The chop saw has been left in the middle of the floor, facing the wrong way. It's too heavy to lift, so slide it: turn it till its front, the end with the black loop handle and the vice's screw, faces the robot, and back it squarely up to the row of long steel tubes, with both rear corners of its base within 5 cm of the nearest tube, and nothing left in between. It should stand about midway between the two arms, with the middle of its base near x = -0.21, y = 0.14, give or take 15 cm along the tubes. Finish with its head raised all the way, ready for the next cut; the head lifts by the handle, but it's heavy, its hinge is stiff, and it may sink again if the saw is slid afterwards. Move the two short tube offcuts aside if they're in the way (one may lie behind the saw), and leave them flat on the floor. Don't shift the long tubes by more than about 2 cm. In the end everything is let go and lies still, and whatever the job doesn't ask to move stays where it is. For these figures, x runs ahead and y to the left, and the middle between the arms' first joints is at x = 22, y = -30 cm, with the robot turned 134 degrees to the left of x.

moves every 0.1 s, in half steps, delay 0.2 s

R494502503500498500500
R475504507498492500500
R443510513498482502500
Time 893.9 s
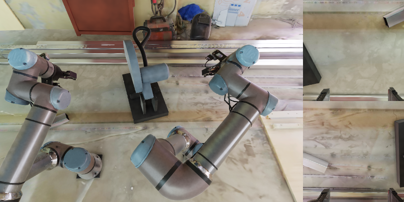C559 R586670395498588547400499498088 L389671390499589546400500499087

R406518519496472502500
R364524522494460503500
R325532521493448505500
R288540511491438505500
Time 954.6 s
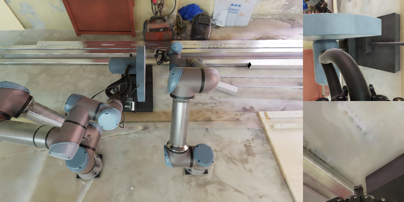C559 R520750495466586538430504429000 L458682369491565575496575434032

L500498500
L500496502
L502494504
L502490504
L503488506
L503484506
L503482508498500498490
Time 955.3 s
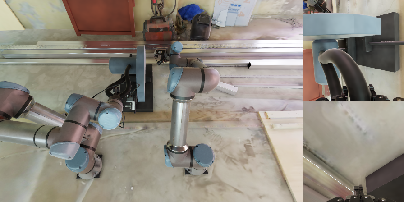C559 R520750495466586538430504429000 L458682369490565575495575434032

L503480510
L503478510
L503476510
L503474512498500496490
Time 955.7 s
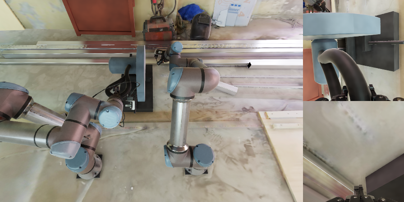C559 R520750495466586538430504429000 L457682369489566574495574433033

L503474512
L503472512
L503472512498502496490
L503470512
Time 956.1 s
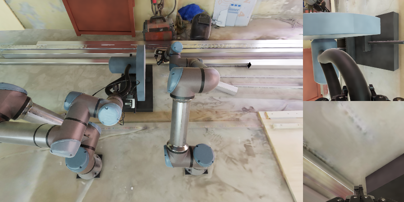C559 R520750495466586538430504429000 L457680370489568573495573432033

L504470514498502496490
L504468514
L502468514498500498490
L502466516496500498490
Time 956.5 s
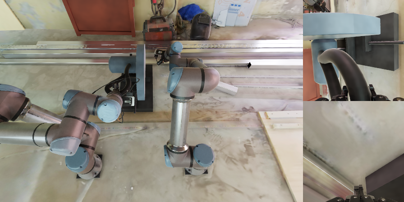C559 R520750495466586538430504429000 L457678371490569572495572431033

L502466516
L502466516496500496490
L502466516
L502466516496500496490
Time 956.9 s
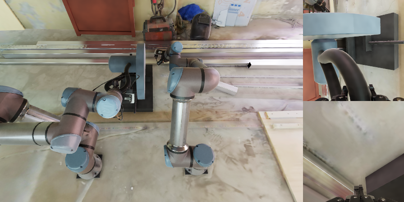C559 R520750495466586538430504429000 L457675372489570570495570429033

L502464518
L502464518496500496490
L502464518
L502462518496500496490
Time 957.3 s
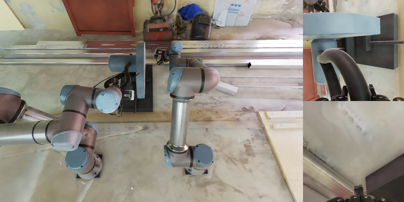C559 R520750495466586538430504429000 L457673373489572568495568427033

L502462518
L502462520496500496490
L502462520
L502462520496500496490
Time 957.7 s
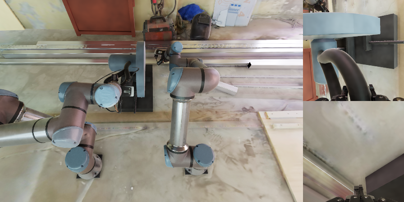C559 R520750495466586538430504429000 L457670375489574566495566425033

L502462520
L502462520496500496490
L502464520
L502464520496500496490
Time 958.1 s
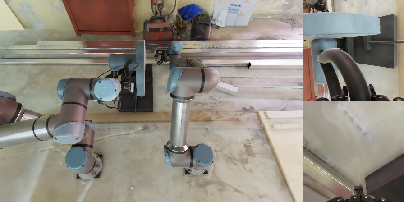C559 R520750495466586538430504429000 L457667377489576564495564423033

L502464520
L503462522496500496490
L501464522
L502468518
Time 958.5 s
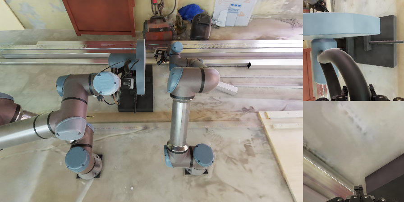C559 R520750495466586538430504429000 L457664378489578562495562422033

L500470518500500496490
L502470516500500496490
L502472516
L502472516500500496490
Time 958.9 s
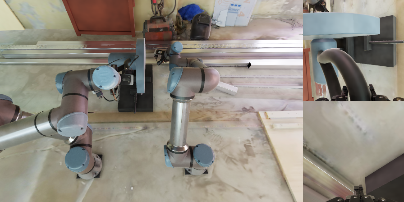C559 R520750495466586538430504429000 L457662380489579560495560420033

L502472516
L502472516500500496490
L502474514
L502474514
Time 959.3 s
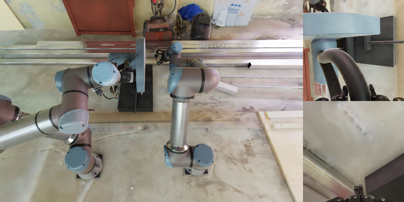C559 R520750495466586538430504429000 L457660381489580559495559419032

L502476514500500498490
L502476514
L501476512
L501478512
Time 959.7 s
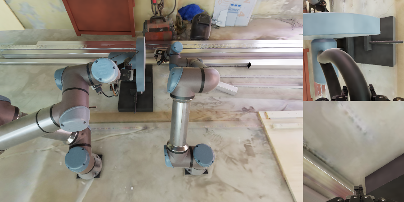C559 R520750495466586538430504429000 L457659382489581558495558419032

L501478510
L499480510
L499480510502500496490
L499480510
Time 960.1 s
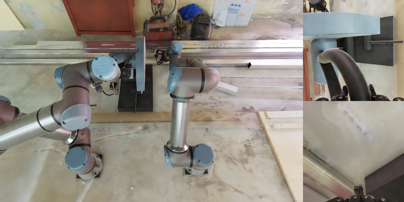C559 R520750495466586538430504429000 L457658382489581557495557418033

L499480510
L501480510
L501480510500500496490
L501478512
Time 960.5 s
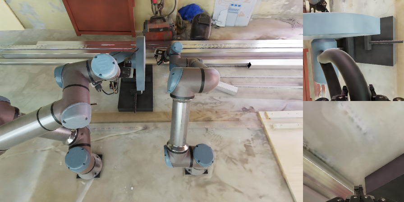C559 R520750495466586538430504429000 L457657383489581557495557418033

L501478512
L501480510
L501482508
L501484508
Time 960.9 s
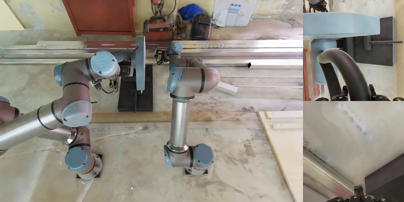C559 R520750495466586538430504429000 L457657383489582556495556417032

L501486506
L501486506
L501486506
L501486506
L501486506
L501486506
L501486506
L501486506
L501486506
L501486506
L501482510
L501480512
L500474516500500496490
L500470518
L500468520498500496490
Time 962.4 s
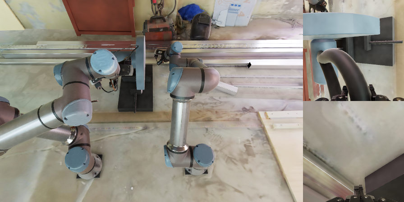C559 R520750495466586538430504429000 L457656384489583555495555417032

L501466522
L501466522498500496490
L501464524
L501464524498500496490
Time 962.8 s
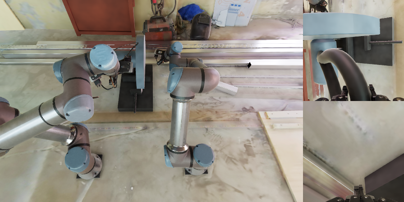C559 R520750495466586538430504429000 L457654385490584554495553416032

L501464524498500496490
L501464524498500496490
L501464524498500496490
L501464524498500496490
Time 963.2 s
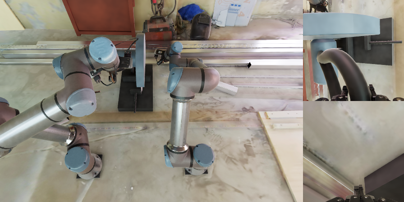C559 R520750495466586538430504429000 L457652387490585552495551414032

L501466524498500498490
L501466524498500498490
L501466522498500498490
L499468522
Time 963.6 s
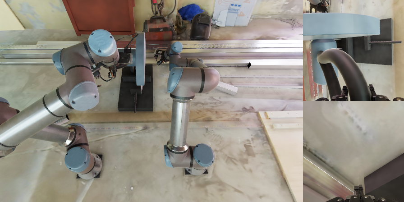C559 R520750495466586538430504429000 L457649390490586549495549413032

L499468522498500498490
L498470520
L498472520498500496490
L498474518
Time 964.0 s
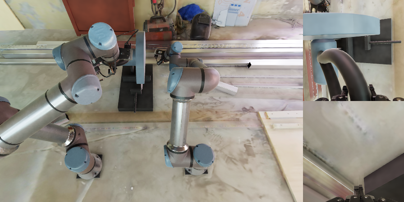C559 R520750495466586538430504429000 L457647392490587547495547412032

L498474518
L500476516
L500476516500498498490
L500478514
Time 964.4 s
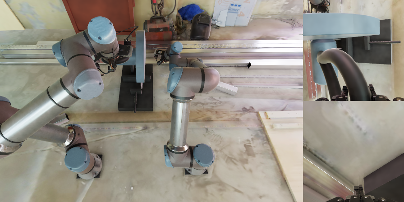C559 R520750495466586538430504429000 L457645393490588546495545411032

L500478514
L497480512
L497480512
L497482510
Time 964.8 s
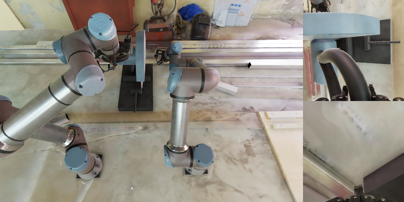C559 R520750495466586538430504429000 L458644394490589544495544410032

L497482508
L499484508502500498527
L499484506502500498527
L499484506502500498527
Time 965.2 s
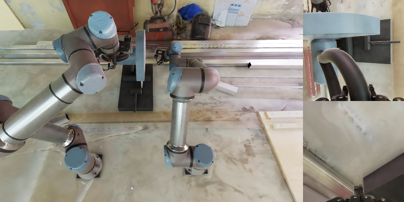C559 R520750495466586538430504429000 L457643395490589544495544410032

L499484506502500498527
L499484506504500498527
L498494502502500500513
L498496502
